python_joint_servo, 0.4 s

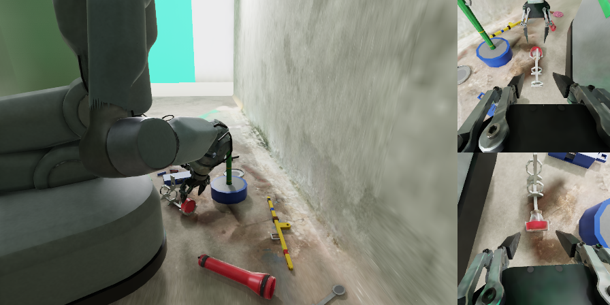R joints -72 66 -6 100 -45 -14 -67, 185 -15 78, -10 42 -90, 97 25 0, 74. L joints 43 -11 69 -103 -20 -24 3, 133 190 160, 19 -74 -65, -97 -25 0, 59. Camera -104 -749 558, 49 79 -36, 85 -52 0
right.servo_j([-1.258, 1.149, -0.109, 1.740, -0.792, -0.251, -1.177])
right.gripper.move(0.074)
left.servo_j([0.743, -0.184, 1.197, -1.800, -0.357, -0.417, 0.061])
left.gripper.move(0.059)

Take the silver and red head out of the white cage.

left.servo_j([0.746, -0.216, 1.201, -1.767, -0.356, -0.420, 0.055])
left.gripper.move(0.060)
